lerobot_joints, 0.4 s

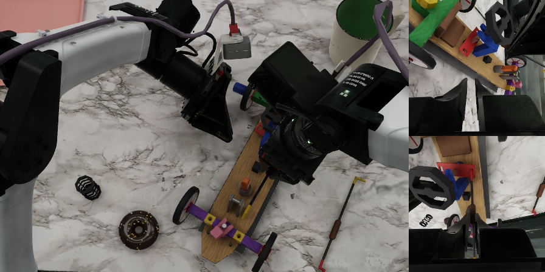R joints 46 89 65 -51 6 79, 215 -68 111, 24 11 -96, -55 -81 -23, 10. L joints -28 125 89 -48 63 37, 292 2 77, -35 -82 -46, -77 -3 64, 13. Camera 1 -1 697, 41 6 -91, 4 -100 -5
{"right_j1.pos": 46.2, "right_j2.pos": 88.9, "right_j3.pos": 64.8, "right_j4.pos": -51.2, "right_j5.pos": 5.6, "right_j6.pos": 78.7, "right_grip.pos": 12, "left_j1.pos": -28.2, "left_j2.pos": 125.5, "left_j3.pos": 89.3, "left_j4.pos": -48.0, "left_j5.pos": 62.7, "left_j6.pos": 37.3, "left_grip.pos": 14}

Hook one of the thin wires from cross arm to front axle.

{"right_j1.pos": 46.2, "right_j2.pos": 89.0, "right_j3.pos": 64.8, "right_j4.pos": -51.1, "right_j5.pos": 6.5, "right_j6.pos": 78.8, "right_grip.pos": 0, "left_j1.pos": -28.2, "left_j2.pos": 125.5, "left_j3.pos": 89.3, "left_j4.pos": -48.0, "left_j5.pos": 62.7, "left_j6.pos": 37.3, "left_grip.pos": 14}
